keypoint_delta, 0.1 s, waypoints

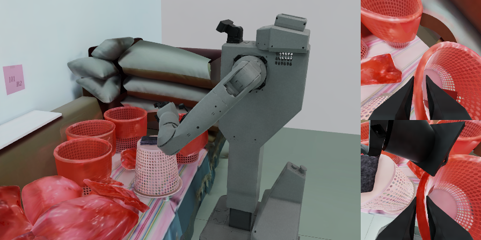R -7 717 1860, -77 63 13, 19 3 98, 21. L -112 725 1943, -18 67 72, 86 -25 44, 26. Camera 1016, 0 34 94, 100 0 0

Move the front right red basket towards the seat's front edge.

R506510499503499522495497481 L505506497474504490518490513
